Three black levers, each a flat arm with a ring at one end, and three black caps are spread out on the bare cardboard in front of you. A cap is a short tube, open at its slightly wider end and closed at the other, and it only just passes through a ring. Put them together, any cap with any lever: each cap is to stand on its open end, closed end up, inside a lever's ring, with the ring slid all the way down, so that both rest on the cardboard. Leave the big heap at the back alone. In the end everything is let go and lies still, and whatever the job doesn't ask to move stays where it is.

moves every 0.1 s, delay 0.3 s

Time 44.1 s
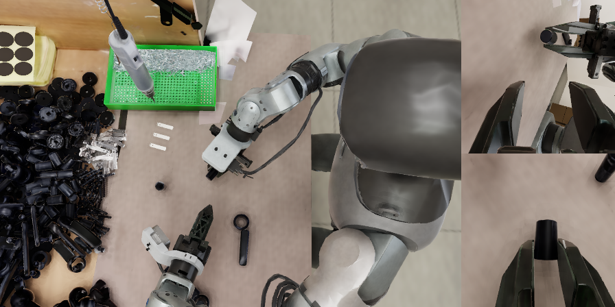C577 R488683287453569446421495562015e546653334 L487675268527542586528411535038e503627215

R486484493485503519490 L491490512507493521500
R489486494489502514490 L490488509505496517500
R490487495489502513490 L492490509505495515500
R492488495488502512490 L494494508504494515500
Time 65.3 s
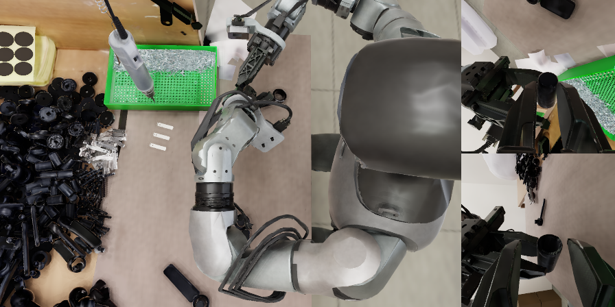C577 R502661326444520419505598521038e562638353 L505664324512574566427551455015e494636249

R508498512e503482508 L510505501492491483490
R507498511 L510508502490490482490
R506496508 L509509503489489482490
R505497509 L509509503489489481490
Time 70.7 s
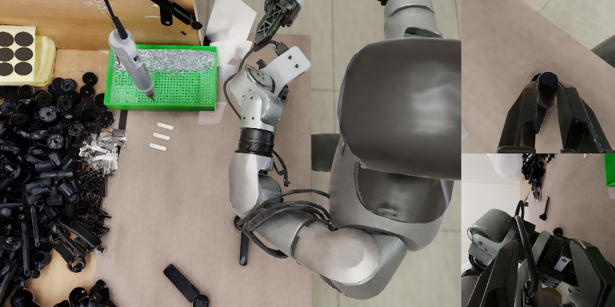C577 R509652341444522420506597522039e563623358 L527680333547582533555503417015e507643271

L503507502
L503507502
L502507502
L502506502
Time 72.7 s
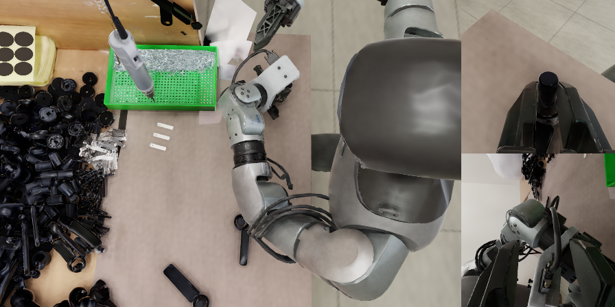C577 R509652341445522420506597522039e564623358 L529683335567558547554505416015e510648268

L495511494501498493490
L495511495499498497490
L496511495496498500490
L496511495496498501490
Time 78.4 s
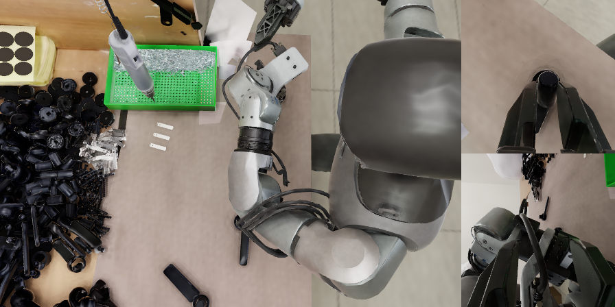C577 R509652341445522420506597522039e564623358 L525681333545583533556503417015e507642272

L506504503
L505504502
L505504502
L505505502
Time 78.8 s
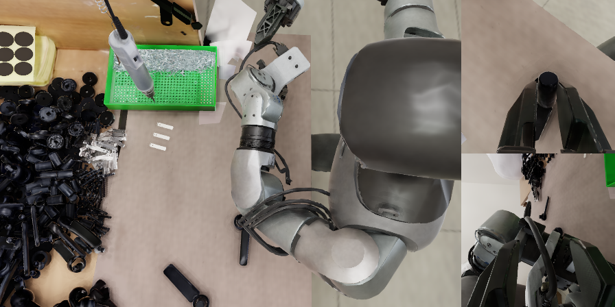C577 R509652341445522420506597522039e564623358 L527683334545583533556503417015e508643272

L505503502
L504503502500500498490
L504504502501500497490
L503504501505501491490
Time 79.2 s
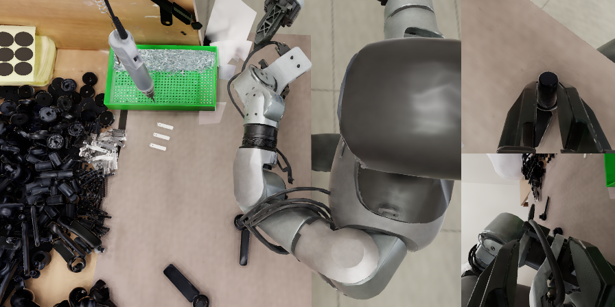C577 R509652341445522420506597522039e564623358 L528684334545583533556503417015e509643273

L501503500508501487490
L500501499510500484490
L500500499511500483490
L500500499508500487490
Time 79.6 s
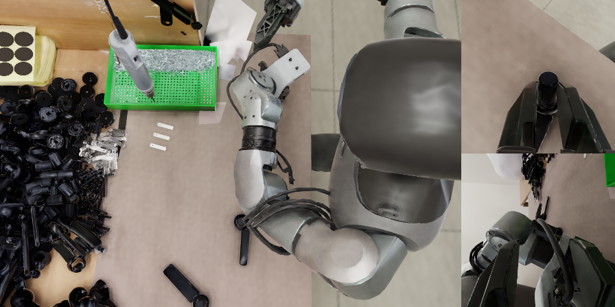C577 R509652341445522420506597522039e564623358 L527686334551578536555503417015e509645271

L500499500508501488490
L500499500509501487490
L500500499508500488490
L500500499508500488490
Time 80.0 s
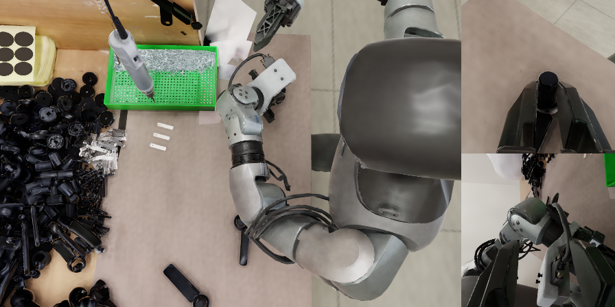C577 R509652341445522420506597522039e564623358 L526686334561566544556503417015e509648268

L500500499508500488490
L500500500505500491490
L501500500503500495490
L502500500
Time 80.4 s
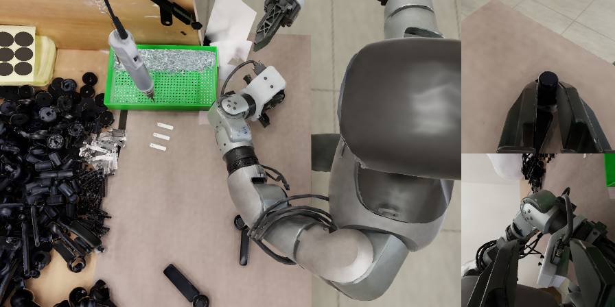C577 R509652341445522420506597522039e564623358 L526687333570552549556503417015e510649268

L502500500
L502500500
L502500500
L502500500
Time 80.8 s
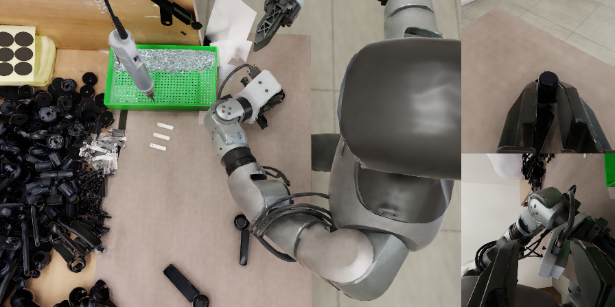C577 R509652341445522420506597522039e564623358 L526687333571549550556503417015e511648269

L502500500
hold
hold
hold
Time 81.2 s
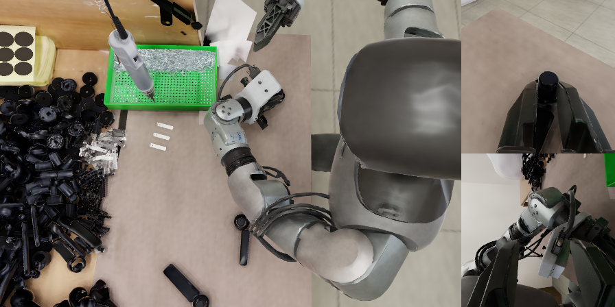C577 R509652341445522420506597522039e564623358 L526687333572548551557503418015e511648269

hold
L501500500500500500525
L501499500500500500525
L500499500500500500519
L498499500
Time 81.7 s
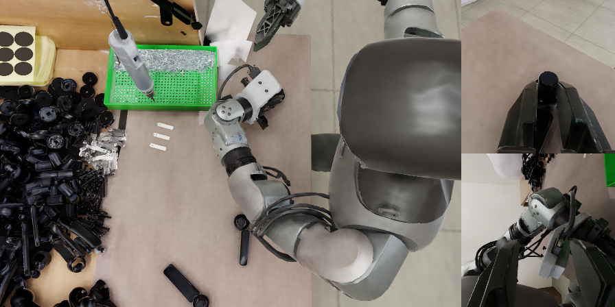C577 R509652341445522420506597522039e564623358 L526687333572548550556502417020e511648269

L494492497
L490483494
L490464493
L491451494
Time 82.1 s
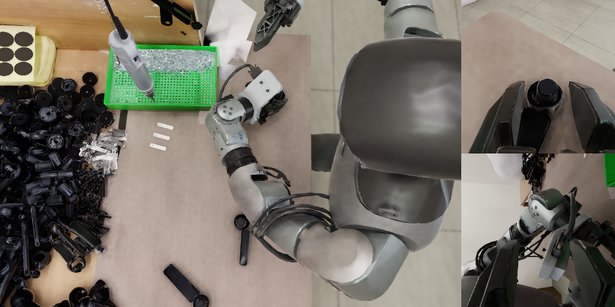C577 R509652341445522420506597522039e564623358 L526686333572548550556502417038e510649267

L493444495
L495444497
L498464498
L499482499
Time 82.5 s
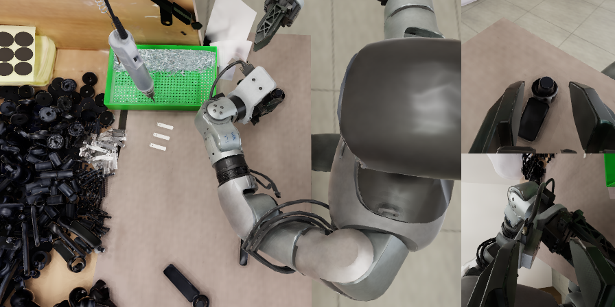C577 R509652341445522420506597522039e564623358 L521673330571549550557502418038e505647263

L499494500
L498496500
L497497501
L497497501
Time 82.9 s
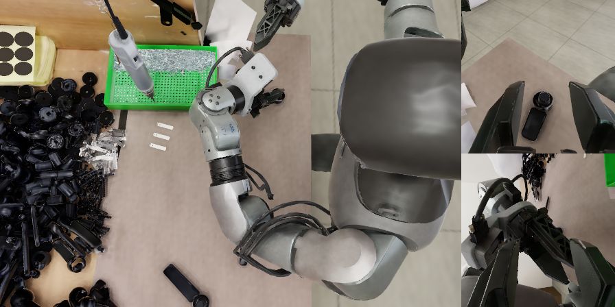C577 R509652341445522420506597522039e564623358 L521665330572548550556502417038e502645261

L498498501
L499499500
hold
hold
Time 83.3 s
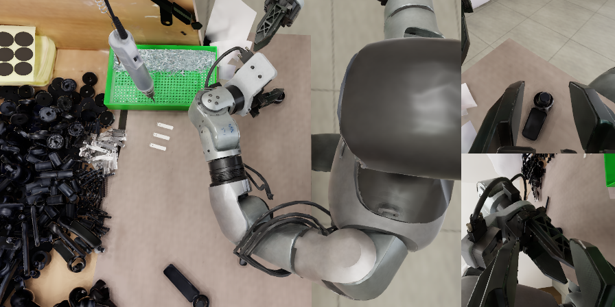C577 R509652341445522420506597522039e564623358 L521664330572548550557502418038e502645261

hold
hold
hold
hold
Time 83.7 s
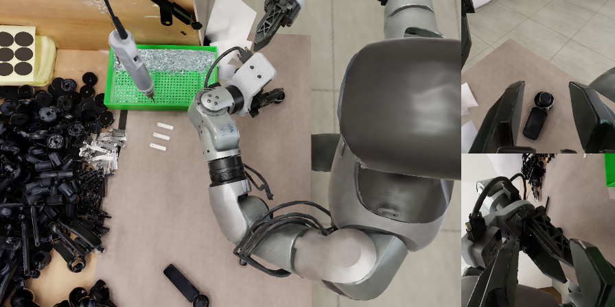C577 R509652341445522420506597522039e564623358 L521664330572548551557502418038e502645261

hold
hold
hold
hold
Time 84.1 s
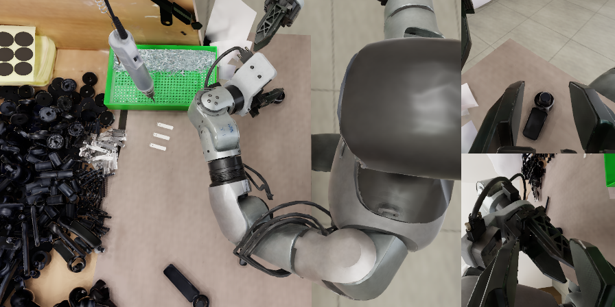C577 R509652341445522420506597522039e564623358 L521664330572548551557502418038e502645261

hold
hold
hold
hold
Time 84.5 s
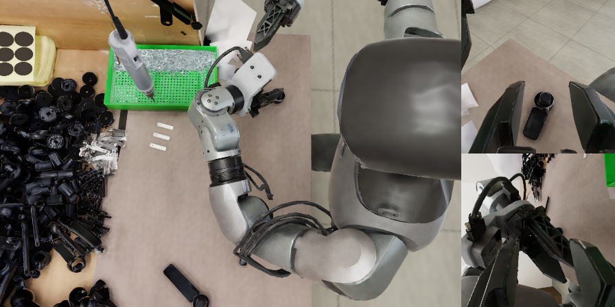C577 R509652341445522420506597522039e564623358 L521664330572548551557502418038e502645261

done
